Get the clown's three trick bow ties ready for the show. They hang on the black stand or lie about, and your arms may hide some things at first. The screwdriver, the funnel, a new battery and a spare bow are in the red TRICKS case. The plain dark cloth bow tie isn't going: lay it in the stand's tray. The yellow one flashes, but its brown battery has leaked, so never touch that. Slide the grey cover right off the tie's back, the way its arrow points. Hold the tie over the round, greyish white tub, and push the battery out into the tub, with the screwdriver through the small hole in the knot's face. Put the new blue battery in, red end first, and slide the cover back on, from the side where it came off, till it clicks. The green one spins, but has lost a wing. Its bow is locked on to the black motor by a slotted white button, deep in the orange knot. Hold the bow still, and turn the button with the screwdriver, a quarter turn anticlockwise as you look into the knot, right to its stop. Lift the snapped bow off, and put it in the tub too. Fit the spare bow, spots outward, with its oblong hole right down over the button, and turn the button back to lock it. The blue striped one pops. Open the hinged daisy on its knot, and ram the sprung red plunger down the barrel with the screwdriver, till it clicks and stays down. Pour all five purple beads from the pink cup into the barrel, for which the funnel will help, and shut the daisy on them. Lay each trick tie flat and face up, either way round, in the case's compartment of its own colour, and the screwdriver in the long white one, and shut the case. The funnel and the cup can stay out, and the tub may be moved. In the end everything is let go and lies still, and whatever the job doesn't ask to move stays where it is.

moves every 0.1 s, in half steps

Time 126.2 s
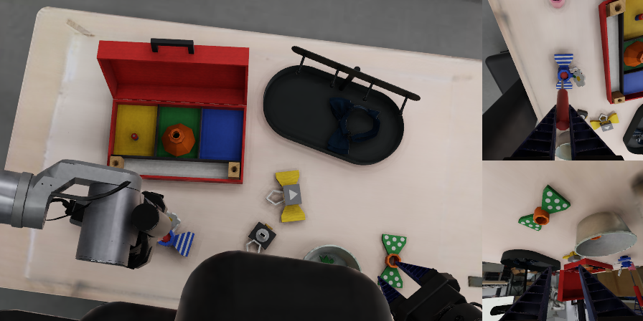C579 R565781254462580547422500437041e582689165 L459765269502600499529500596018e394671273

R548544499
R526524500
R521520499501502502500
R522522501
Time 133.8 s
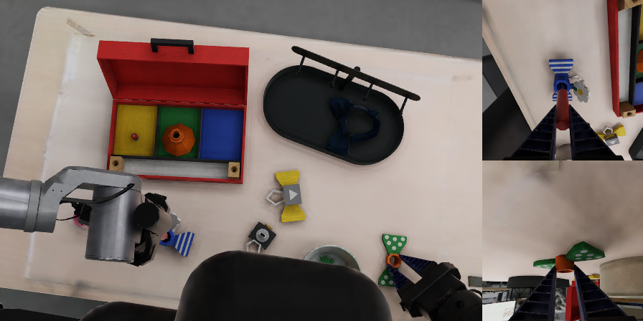C579 R573802259462579548422501437027e581703181 L460779270504600499529499596018e396678271

L500500500
L500500500
L500500500
L497500499
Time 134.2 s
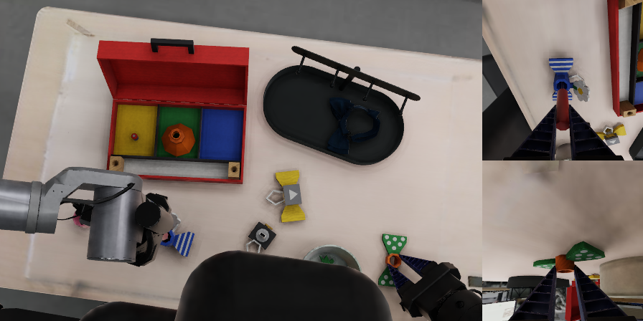C579 R573802259462579548422501437027e581703181 L460779270504600499529500596018e395679270

hold
hold
R500460500500498500490 L498478501
R500420500500496500490 L498458501
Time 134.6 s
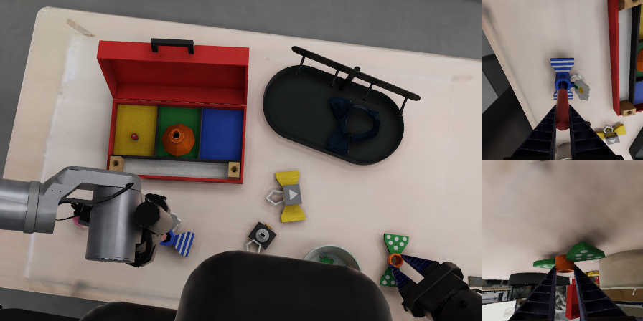C579 R573800259462579548422500438027e582702179 L459778270504600499529500596018e395678270

R489404502500480500490 L501446502
R479408504500466500490 L503446501
R461438512502464499490 L514454503501498497490
R441468515503468501490 L525460503502496499490
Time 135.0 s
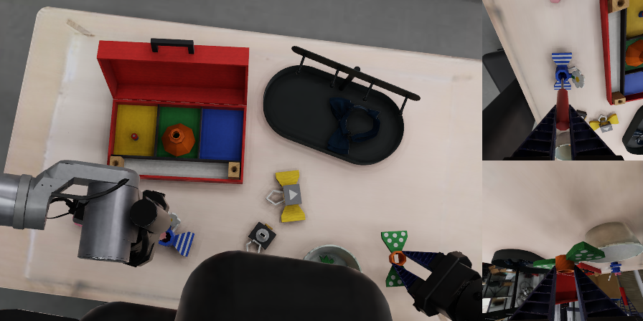C579 R568782260453580538437500422027e591693178 L461767270504600499527500596018e395674272

R424486518501470502490 L544476503500490500490
R425492520500472500490 L562488502499486498490e543542516
R444494516501478502490 L547494504502488499490e533538508
R446496515501478502490 L543496502500488500490
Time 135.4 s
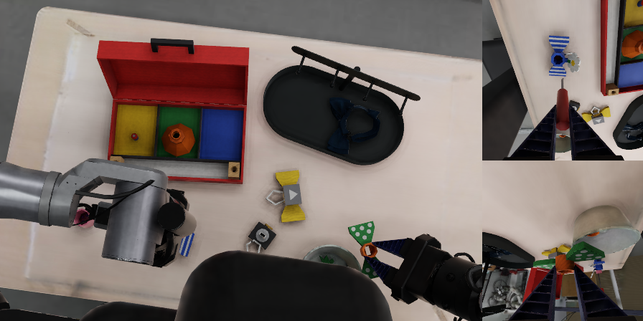C579 R555781263447579529452500412027e592696184 L470765270504600499519500598018e401679275

R438500517500476500490 L550496502500486500490
R439498519501478502490e491526536 L550494502502488499490
R436498518501478502490e488528538 L547494504500488500490
R431500517500476500490 L553494505500486500490
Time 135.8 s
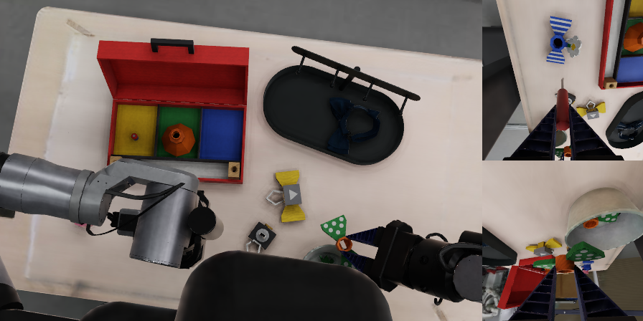C579 R543781266443579520467500406027e592701192 L480764270504600500509500600018e410685278

R438498517501478502490 L547496504500488500490
R438498517501478502490 L549496503500490500490e546528502
R435500516500474500490 L554494504500486500490e553528503
R439498516501478502490 L548496501502488499490
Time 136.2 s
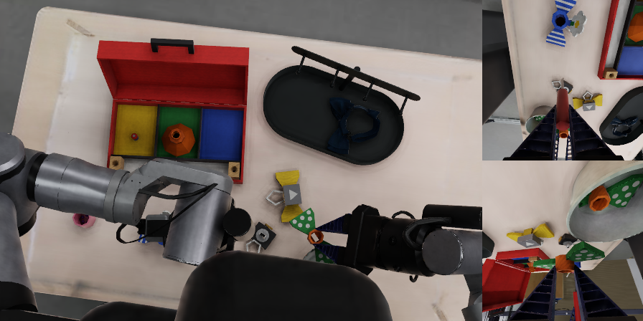C579 R530781270439579511483500401027e590705202 L491763270504600500500500600018e421690279

R446504515500478500490 L550496505502486499490
R442510512500474500490 L564494505500482500490
R459502513503484501490 L545494505500490500490
R469524507500480500490 L544496503500490500490
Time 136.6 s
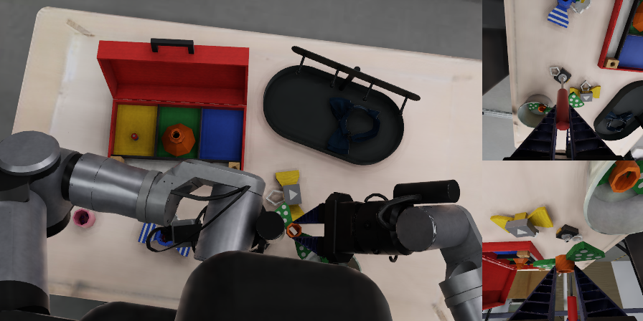C579 R521783272438579502498501400027e586708212 L501762271504600501491500600018e431692280

R468542505500470500490 L551496504501484502490
R470530509498476501490 L546494502500488500490e548490513
R477526500497486499490 L515498505e517480516
R475526494500488500490
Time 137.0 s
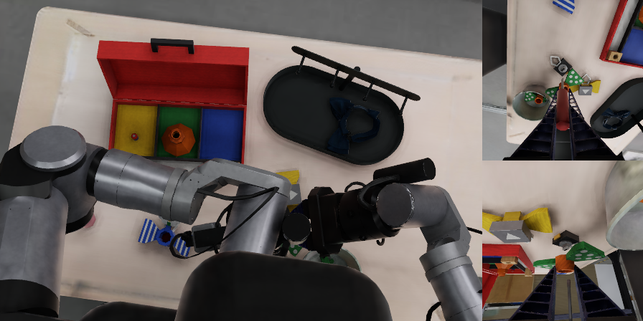C579 R516789273439579492513500401027e581710222 L508761271504600501484500599018e438691282

R476520496500492500490
R480512498
R477504497
R478502495 Le500484512
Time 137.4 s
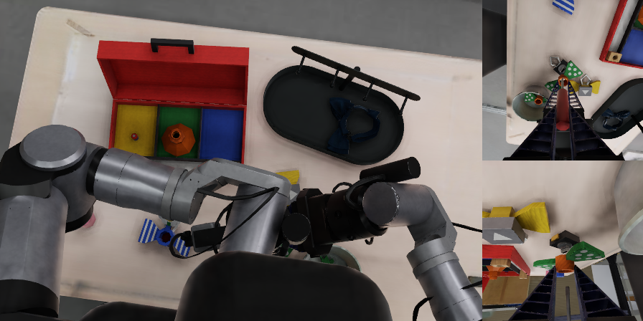C579 R512791272439579491515500401027e578711224 L508761271504600501484500599018e438691282

R482500497 Le501482513
R485500498
R485500498
R485500498
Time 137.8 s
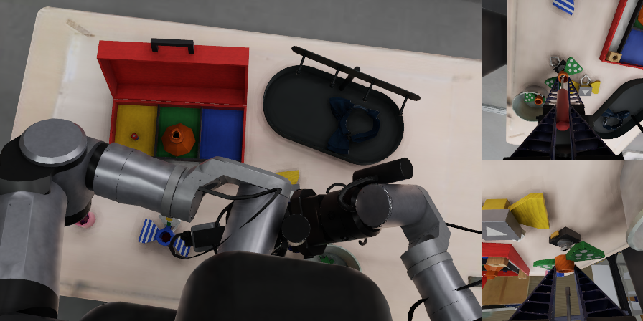C579 R510792272439579491515500401027e577712224 L507761271504600501484500599018e438689284

R485500498
R487500498
R492500498
R495500499 Le501490506
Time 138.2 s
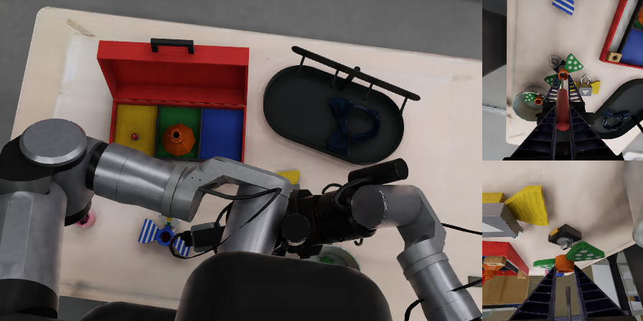C579 R508792271439579491515500401027e577712224 L507761271504600501484500599018e438688284

Le501490506
hold
hold
hold
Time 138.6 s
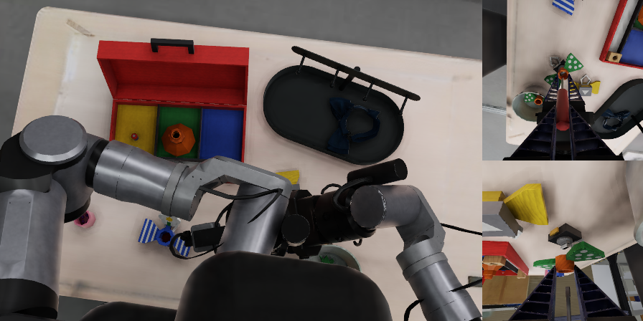C579 R507792271439579491515500401027e576712224 L507761271504600501484500599018e439687284

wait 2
R502504499
R504508500
R505510497
R502506499
R500506500 L500504500
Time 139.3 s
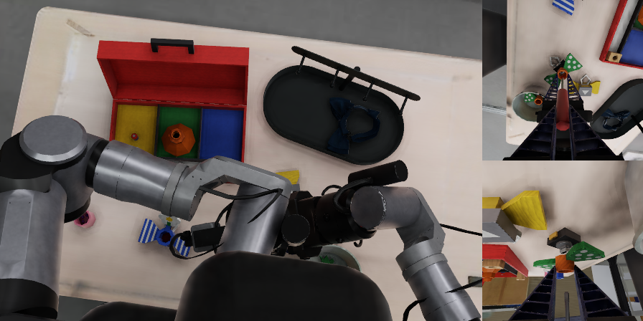C579 R508793271439579491515500401027e576712224 L507762271504600501484500599018e439687284

R500508500 L501506502
R500508500 L500508500
R499508503 L502508499
R499508503 L502510499
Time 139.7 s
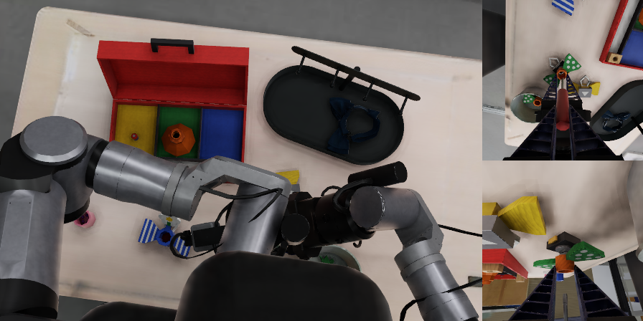C579 R508795271439579491515500401027e575713224 L507763271503600501484500599018e438688284

R501508502 L502510499
R500508500 L501510497
R500508500 L501510497
R498508501 L503508498
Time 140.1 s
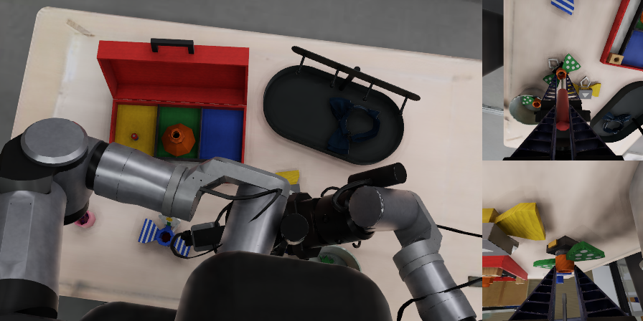C579 R508797271439579491515500401027e574713224 L507765272503600501484500599018e438688284

R499508503 L503508498
R499508503 L503510498
R501508502 L501510497
R501506502 L501506497
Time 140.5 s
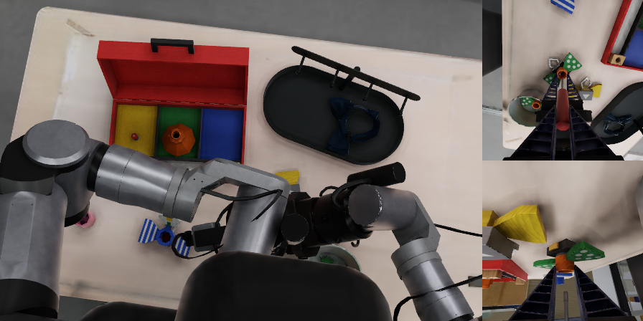C579 R507798271439578491515500401027e574713225 L507766271503600501484500599018e438689283

R500500500 L500500500
L500500500
hold
hold
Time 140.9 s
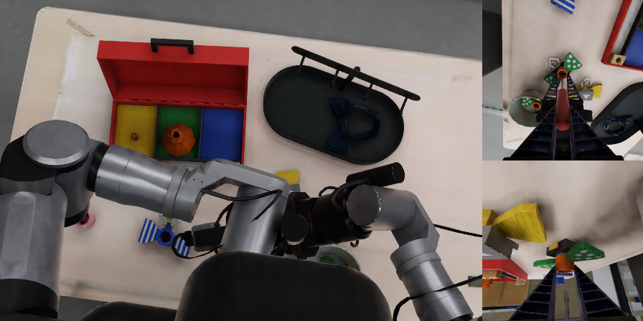C579 R507798271439579491515500401027e573713225 L507767271503600501484500599018e438689283

hold
L500504500
L500508500
L500512500
L500512500
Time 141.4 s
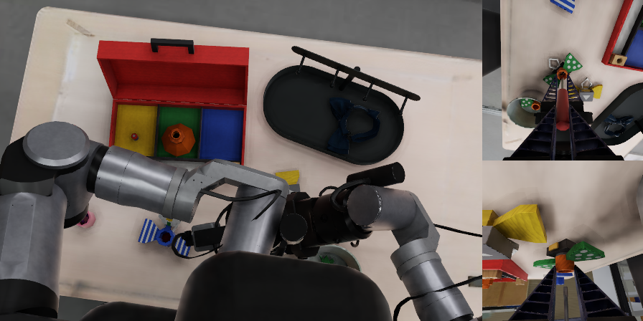C579 R507798271439579491515500401027e573713225 L507768272504600501484500599018e438690283

L500512500
L501512497499500503490
L501512497
L501510497
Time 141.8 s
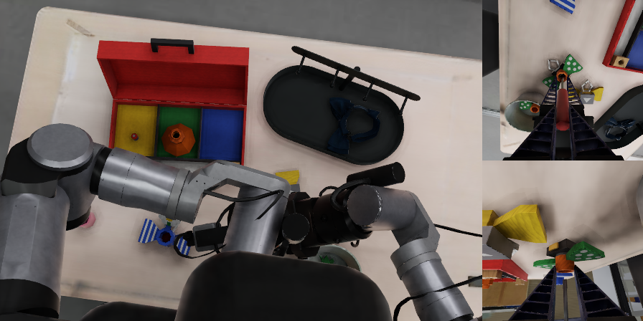C579 R507798271439579491515500401027e574713225 L507770272502600501484500599018e439691282

L502510499
L503512498
L501512497
L501512497
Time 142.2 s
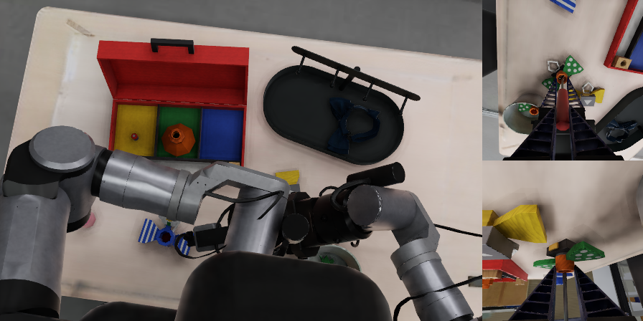C579 R507798271439579491515500401027e574713225 L507772272502600501484500599018e439691282

L502510499
L502510499
L501512497
L501510497
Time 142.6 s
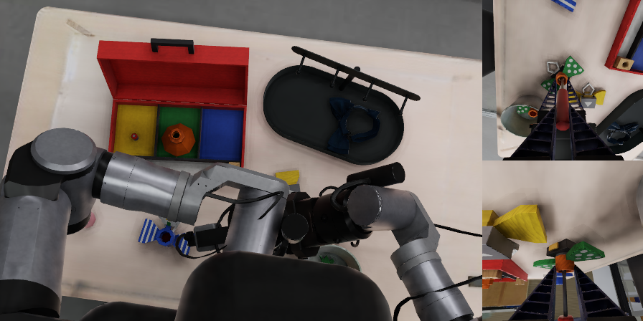C579 R507798271439579491515500401027e574713225 L507775272502600501483500599018e439692281

L501510497
L502510499
L501512497
L500500500
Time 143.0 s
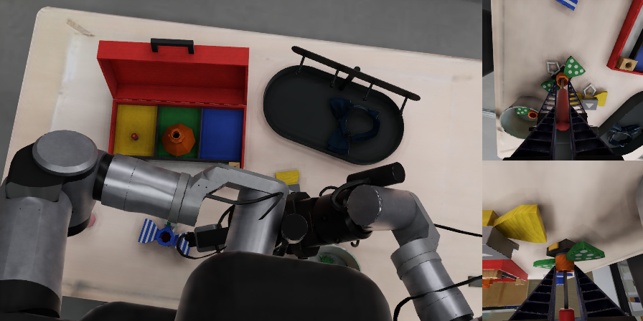C579 R507798271439579491515500401027e574713225 L507776272503600501484500599018e439693281

L500500500
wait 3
L499502498500516500490
L501500497500534500490
L501500497500538500490
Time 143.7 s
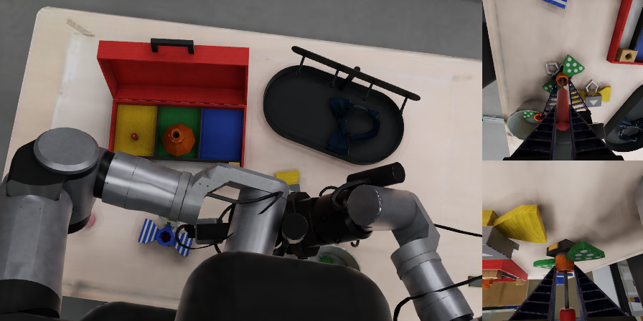C579 R507798271439579491515500401027e574713225 L508776271503600500500500600018e440691282

L499500498500538500490
L498500497500538500490
L498500497503538501490e501496502
L500500496501538502490e503498501
